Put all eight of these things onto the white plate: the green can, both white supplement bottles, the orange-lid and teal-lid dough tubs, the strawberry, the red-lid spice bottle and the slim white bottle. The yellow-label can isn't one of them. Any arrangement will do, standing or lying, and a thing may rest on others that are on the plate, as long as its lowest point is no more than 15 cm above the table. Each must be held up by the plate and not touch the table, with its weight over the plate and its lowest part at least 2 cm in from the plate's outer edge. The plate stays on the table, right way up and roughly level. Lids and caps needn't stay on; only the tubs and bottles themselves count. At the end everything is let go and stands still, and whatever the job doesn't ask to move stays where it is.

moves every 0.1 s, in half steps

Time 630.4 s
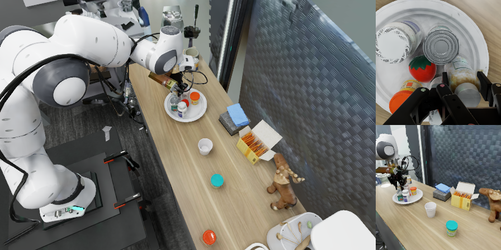C559 R484703419500600500421500561043e419580336

R504516505500500500513
R506510504500502500513
R506506504500502500508
R503484501499500503500
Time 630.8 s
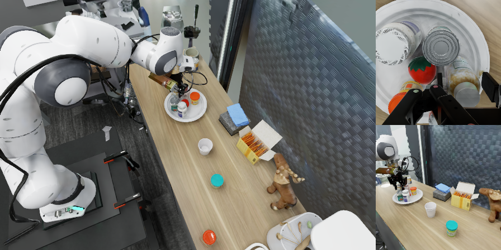C559 R484703419500600500421500562056e420580336

R499462498
R500426491
R497396484
R495382469496500506500
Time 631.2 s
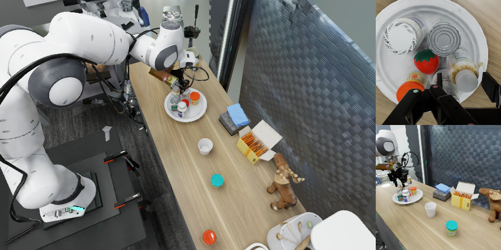C559 R486695419502600500422501562057e418578334

R492380459496498506500
R495392441497498508500
R496404429500498509500
R496426416500496509500
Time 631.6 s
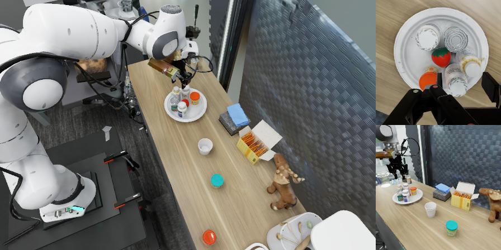C559 R489679412502600499422503563057e413573328

R495442408500496509500
R487464424498496510500
R486476421498496510500
R486482416499496512500
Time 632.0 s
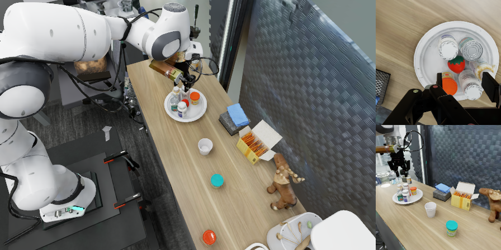C559 R492674401502600497422503563057e409570322

R488484411499496512500
R491488403499496512500
R491490399499496512500
R487494400501496511500
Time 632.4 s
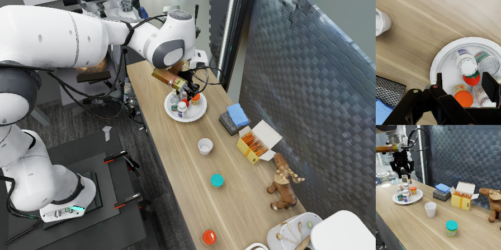C559 R495673387500600495422503562057e407568318

R487496400501496511500
R487498400499496512500
R487498405499498512500
R489498404499498512519
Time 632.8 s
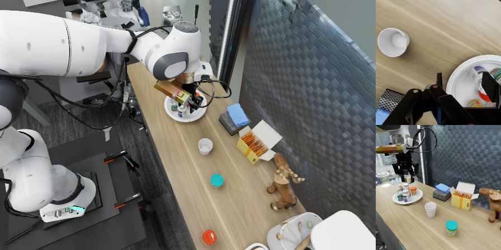C559 R497674372498600493422503563058e405566314

R491498403498496510519
R491498405498496510517
R491498403498496510508
R492498402498496510500
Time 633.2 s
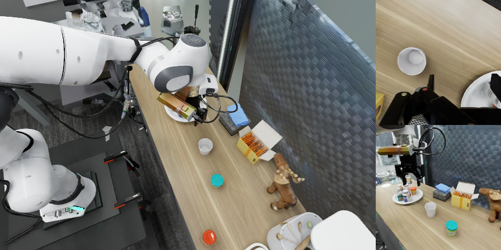C559 R500675359495600491422502563076e404566311

R494498401497494508500
R496498401495494509500
R495500399495494509500
R494500401495494509500
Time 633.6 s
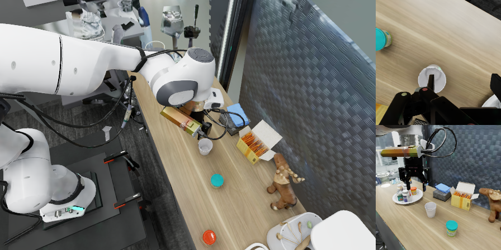C559 R502676344493599489422502563076e404565308

R495498403495494509500
R495498403495494509500
R496498405495494509500
R496498405497496508500
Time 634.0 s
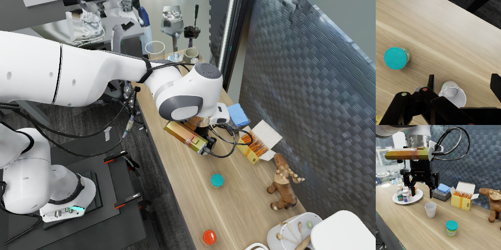C559 R505677329492599486422502562076e404565306

R498498404497496508500
R498498404497496508500
R499500406495494509500
R499500406496494511500
